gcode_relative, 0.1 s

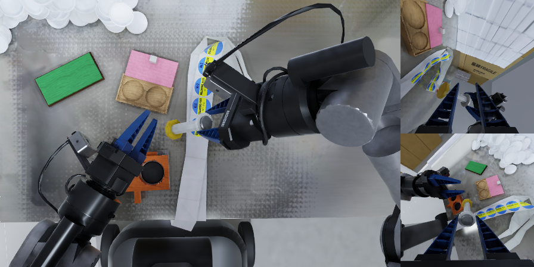R 370 -67 214, -5 63 -77, 85 -37 -36, 42. L 376 43 186, 84 -52 -14, 30 24 92, 38. Camera 315 -28 839, 6 -4 -100, -1 -100 4

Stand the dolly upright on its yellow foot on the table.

T1 G91 G1 X-16.7 Y-22.4 Z-7.9 A-4.8 B0.1 C0.0 S0.0
T2 G91 G1 X9.2 Y6.5 Z-17.1 A10.9 B-2.4 C0.1 S38.0
